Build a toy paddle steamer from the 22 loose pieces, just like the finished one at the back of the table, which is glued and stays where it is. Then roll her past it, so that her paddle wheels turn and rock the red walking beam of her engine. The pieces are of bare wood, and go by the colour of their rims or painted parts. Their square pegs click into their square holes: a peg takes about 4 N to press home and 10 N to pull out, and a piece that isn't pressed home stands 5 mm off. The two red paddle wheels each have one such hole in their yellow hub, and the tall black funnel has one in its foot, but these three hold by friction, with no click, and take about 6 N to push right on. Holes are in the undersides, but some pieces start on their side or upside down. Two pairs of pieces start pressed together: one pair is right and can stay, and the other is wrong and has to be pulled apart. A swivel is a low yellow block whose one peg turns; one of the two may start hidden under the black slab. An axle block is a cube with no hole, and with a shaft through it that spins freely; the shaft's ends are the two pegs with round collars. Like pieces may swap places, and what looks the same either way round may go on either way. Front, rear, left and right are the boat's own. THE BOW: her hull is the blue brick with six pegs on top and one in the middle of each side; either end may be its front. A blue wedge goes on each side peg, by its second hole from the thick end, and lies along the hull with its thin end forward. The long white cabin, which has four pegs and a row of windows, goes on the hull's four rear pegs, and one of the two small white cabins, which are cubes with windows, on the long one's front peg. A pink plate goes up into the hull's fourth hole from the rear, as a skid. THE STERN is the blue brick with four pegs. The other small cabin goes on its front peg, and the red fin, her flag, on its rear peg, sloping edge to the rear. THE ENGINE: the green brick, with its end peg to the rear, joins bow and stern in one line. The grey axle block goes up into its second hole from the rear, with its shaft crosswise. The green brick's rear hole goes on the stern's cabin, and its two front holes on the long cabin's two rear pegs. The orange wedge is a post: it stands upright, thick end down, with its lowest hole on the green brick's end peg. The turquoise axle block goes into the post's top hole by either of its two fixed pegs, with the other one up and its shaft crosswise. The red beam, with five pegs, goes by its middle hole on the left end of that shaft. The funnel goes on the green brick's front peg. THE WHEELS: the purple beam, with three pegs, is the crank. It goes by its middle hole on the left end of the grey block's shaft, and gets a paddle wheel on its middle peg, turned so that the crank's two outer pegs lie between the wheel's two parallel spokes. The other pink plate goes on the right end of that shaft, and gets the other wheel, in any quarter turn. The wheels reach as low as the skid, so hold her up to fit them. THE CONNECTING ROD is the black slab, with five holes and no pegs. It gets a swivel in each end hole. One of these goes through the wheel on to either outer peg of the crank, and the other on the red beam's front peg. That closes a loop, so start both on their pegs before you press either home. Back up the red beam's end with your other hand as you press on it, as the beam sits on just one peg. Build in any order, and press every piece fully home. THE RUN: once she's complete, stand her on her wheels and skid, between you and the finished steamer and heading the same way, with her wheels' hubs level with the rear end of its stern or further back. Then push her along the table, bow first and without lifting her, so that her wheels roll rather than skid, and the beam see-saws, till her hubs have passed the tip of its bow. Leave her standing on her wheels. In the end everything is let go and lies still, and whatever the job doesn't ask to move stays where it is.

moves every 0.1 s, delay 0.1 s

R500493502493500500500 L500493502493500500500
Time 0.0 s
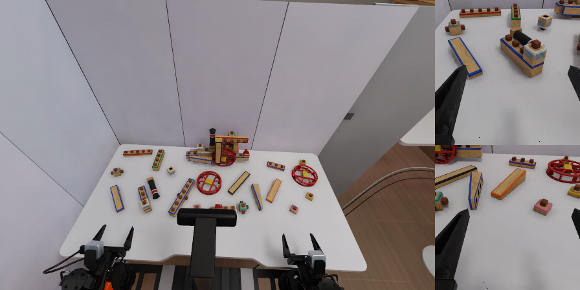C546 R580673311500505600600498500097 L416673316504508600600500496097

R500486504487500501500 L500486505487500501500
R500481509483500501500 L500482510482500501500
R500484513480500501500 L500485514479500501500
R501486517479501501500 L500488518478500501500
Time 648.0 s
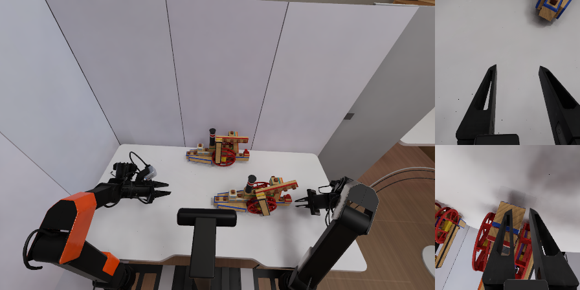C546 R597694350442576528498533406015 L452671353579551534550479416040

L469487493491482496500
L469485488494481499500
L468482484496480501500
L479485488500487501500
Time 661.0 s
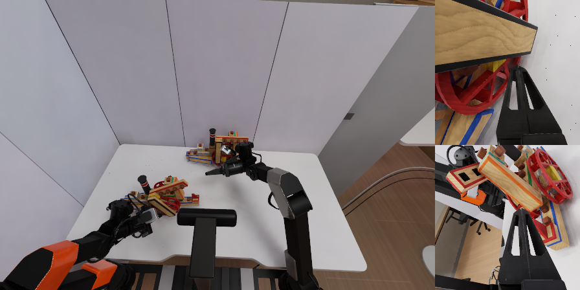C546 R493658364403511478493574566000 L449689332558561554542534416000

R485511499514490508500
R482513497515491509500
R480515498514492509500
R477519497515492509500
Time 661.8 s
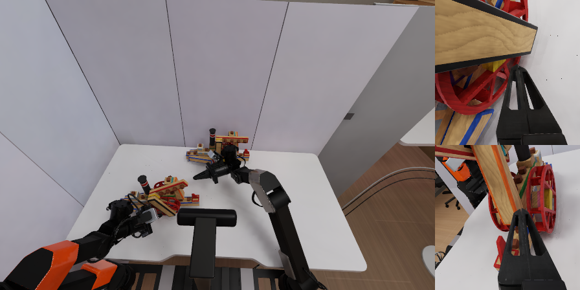C546 R479666363408502461464532588000 L449689332558561554542534416000

R478525504508500504500
R475525508511502505500
R473526509511502506500
R472531508508501504500
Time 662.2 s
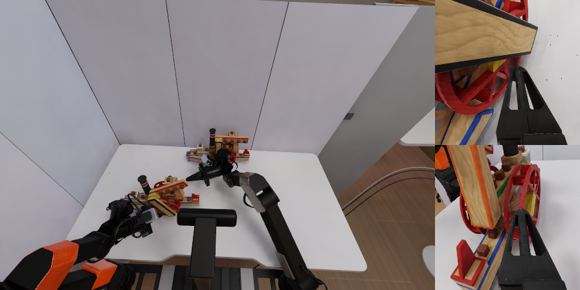C546 R469674366407501463463512592000 L449689332558561554542534416000

R472534510508503503500
R474533511507503502500
R484524505503501501500
R483516499
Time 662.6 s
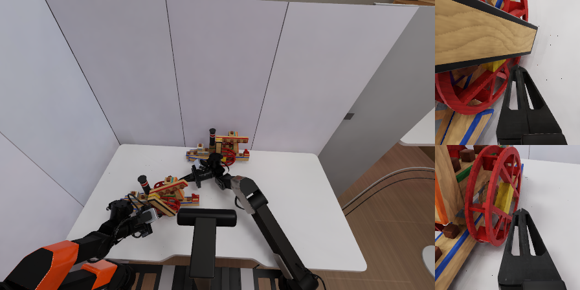C546 R461682369406500466466502594000 L449689332558561554542534416000

R481509497500501500500
R479505495
R482506495
R488505498
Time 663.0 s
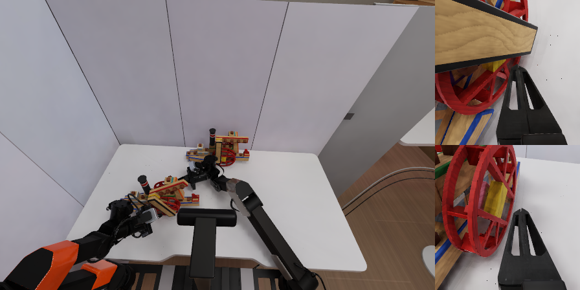C546 R454684369406500467467500594000 L449689332558561554542534416000

R491505498
R491504498
R490503497
R490502497
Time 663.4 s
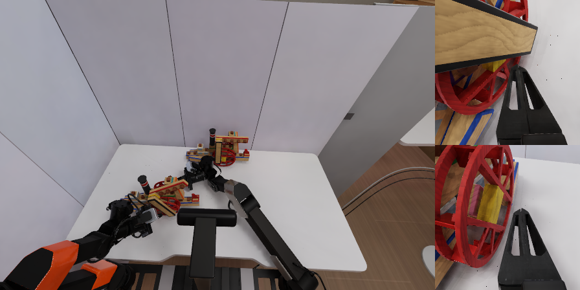C546 R451685369406500467467500594000 L449689332558561554542534416000

R490503497
R491503497
R494503497
R496503498
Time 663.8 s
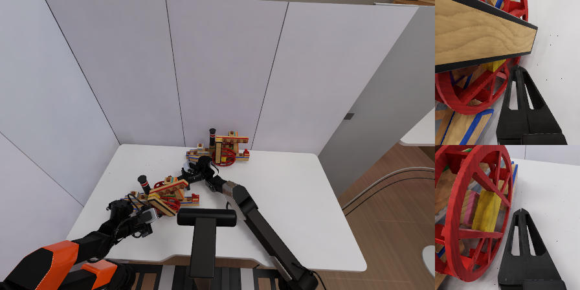C546 R448685368406500467467500594000 L449689332558561554542534416000

R498502499
R498501499
R498501498
R498501498
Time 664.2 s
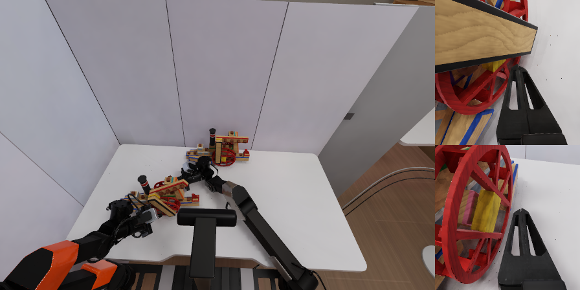C546 R448685368406500467467501594000 L449689332558561554542534416000

R499501498
hold
hold
hold
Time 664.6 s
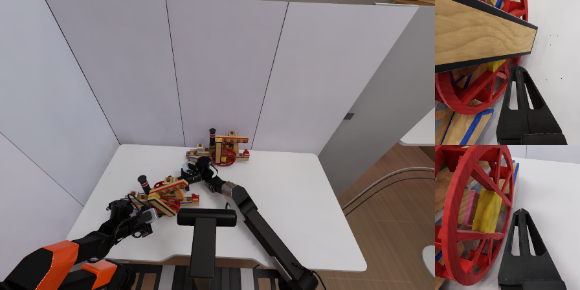C546 R448685368406501467467502594000 L449689332558561554542534416000

hold
R500499497501500500500 L500500502
R500499495 L500500505501499500500
R500499493 L500500507
R500494492 L500500507
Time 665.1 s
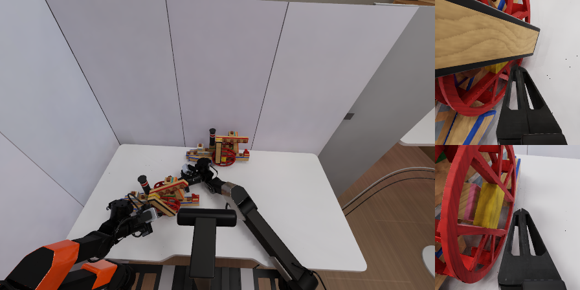C546 R448687366406501467467503594000 L449689334558560555543535417000

R500494492 L499501507
R500495492 L499500508
R500495495 L500500507
R500496497 L500500505
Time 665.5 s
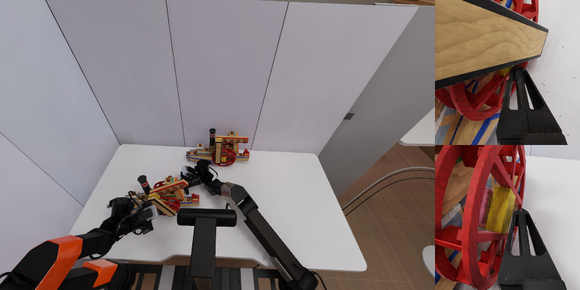C546 R447687364406501467467503594000 L449689335557561555543535417000

R500496496 L500499504501500500500
R499497494501498500500 L499497505502499500500
R498497493 L499496506
R498497491500496500500 L499495507503498500500
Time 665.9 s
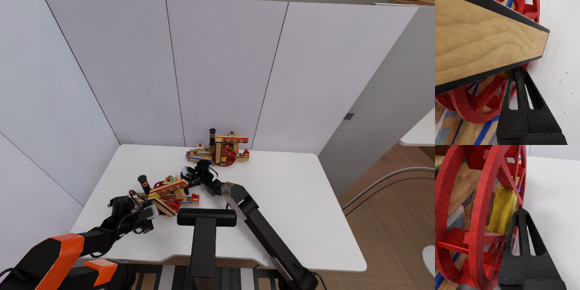C546 R448687364405502468468502595000 L449689336558561554543534416000

R498497489500496501500 L498494508504498500500
R497498487500495501500 L498494509504498501500
R497497485500495501500 L498493509504498501500
R496497484500494500500 L498492511505498500500
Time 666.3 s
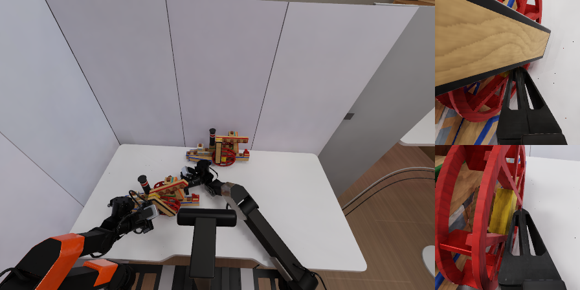C546 R448687364405501467467501595000 L449689336558561555543535417000

R496498482500493500500 L498491512505497500500
R495497481500493500500 L498490513506497500500
R495497480500493501500 L497489513506497501500
R494497478500492501500 L497489514507497501500
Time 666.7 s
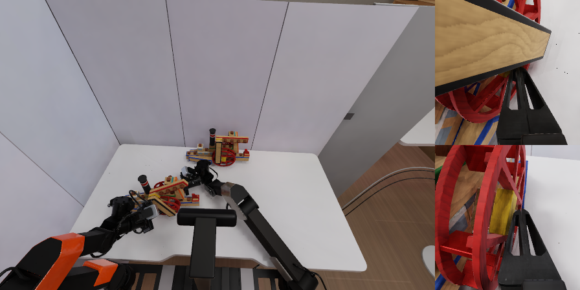C546 R448687363406502467467502594000 L449689336558561555543535417000

R494497478500492501500 L497489514506497501500
R494497479500492501500 L497489514506497501500
R495497481500493501500 L498490512505497500500
R496498484500494500500 L498492510505498500500
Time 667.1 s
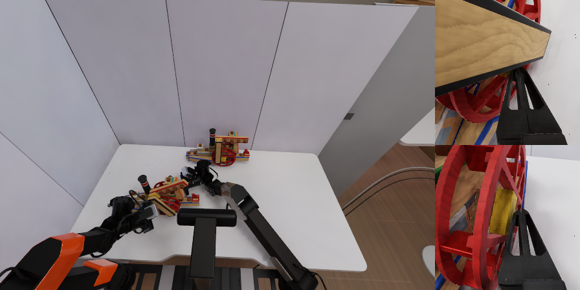C546 R448687363406501467467502594000 L449689336558561555543535417000

R497497487500495501500 L498493508504498500500
R497497489500496501500 L499494507503498500500
R498497492501497501500 L499495505
R499497494501498501500 L499497503502499500500
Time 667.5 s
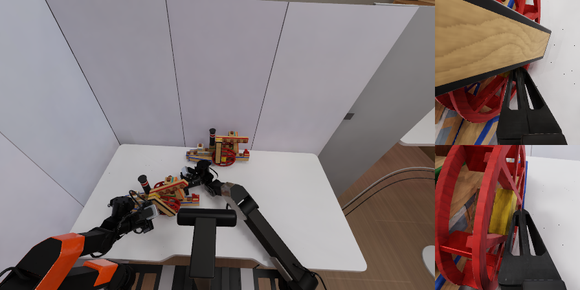C546 R448687363406501467467502594000 L449689336558561555543535417000

R499497497501499500500 L500498502501500500500
R500497499 L500500500500500500500
R500497501 L500500498
R500497503 L500500496
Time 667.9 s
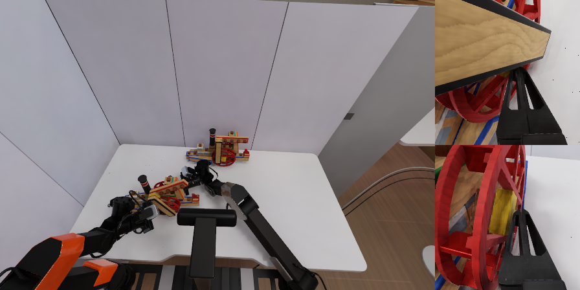C546 R447686363406502467467502594000 L449689336558560555543535417000

R500499505 L500499494
R500502507 L501499492
R500504505 L501499494
R501503503 L501500496
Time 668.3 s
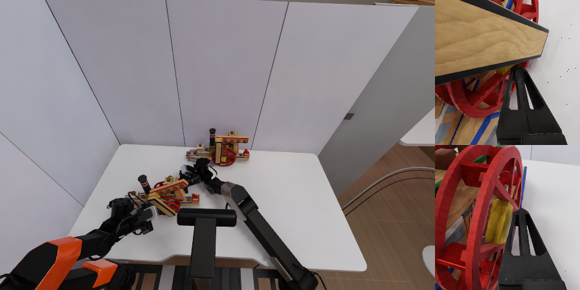C546 R446684364406501466466501594000 L449689335557560556543536417000

R502503502
R502502502
R502501502
R502501502
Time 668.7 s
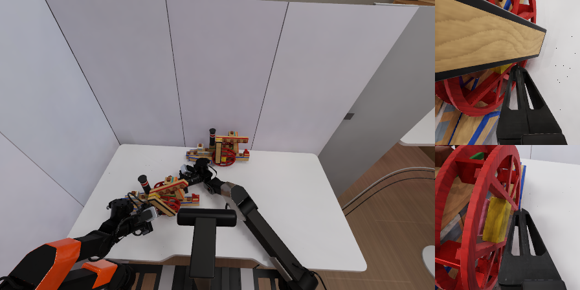C546 R447685365406501466466501594000 L449689334557560556543536417000

hold
hold
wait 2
R507497508500501500500 L498495490499499500500
R515494516 L497490481498498501500
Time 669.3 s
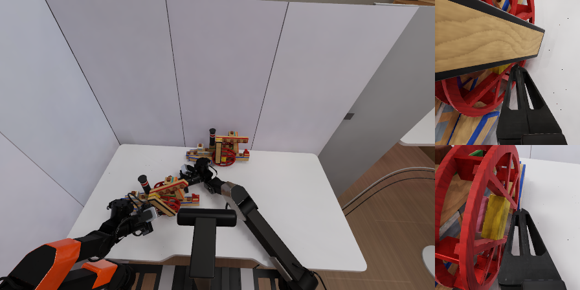C546 R447685365406501465465501594000 L448690333556562555544534417000

R523484521498507497500 L485477486497492501500
R526476521497512493500 L474468496497488500500
R525466513497513491540 L464464505496483499500
R524456509498513491540 L461466508494480499500
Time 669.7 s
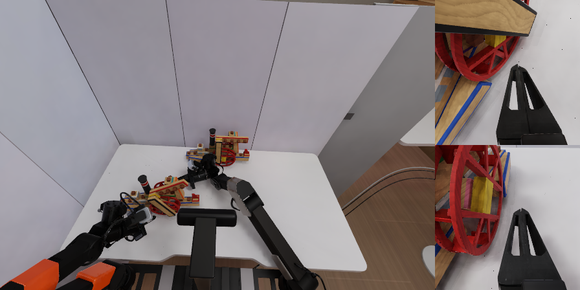C546 R456685373403508475476509597005 L442683328550567555551528419000

R523455506499513490540 L460468509493479498500
R524459506499513488530 L461471509494480497500
R524460506499513487517 L460473509494479495540
R523461506499512487507 L460475509493479494540
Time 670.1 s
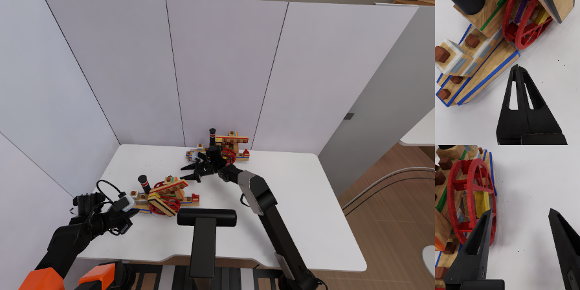C546 R465673376404527494499517599059 L427670330538571559573517433010

R520464504500509489500 L461476509494479493540
R518471503500507491500 L463478508495481493529
R512481503500505494500 L473486506497487495516
R505490501500502498500 L477488505498488496506
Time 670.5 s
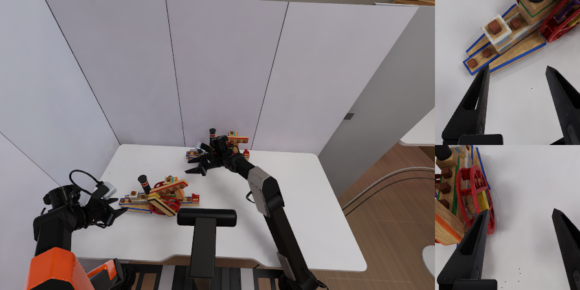C546 R472663378408540503511517598060 L415662333529572563587508451059

R501496500 L479489504498489495500
L480487505499490496500
L482490504499491496500
L486492503500493497500
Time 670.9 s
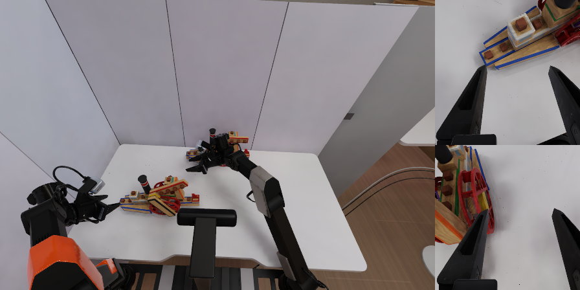C546 R472662378408540504511517598060 L409658333526572564592503460059

L488494502500494497500
L490495502500495498500
L491495502500496498500
L491495502500496498500
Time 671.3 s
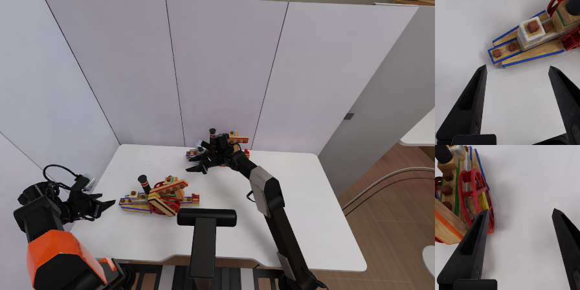C546 R472662378408540503511517598060 L406656334523571566594500467059

L491495502500496498500
L492496502500496498500
L495497501
L497499501
